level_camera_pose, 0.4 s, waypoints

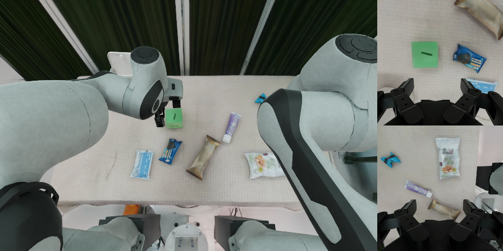R 250 551 224, 0 100 2, -4 2 -100, 85. L -103 712 347, 1 100 -1, 4 -1 -100, 85. Camera 870, 0 92 39, 100 0 0
R562638306500600502496502400085 L474678337501600499504499400085

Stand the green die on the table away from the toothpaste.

L484690346500600500506500400085
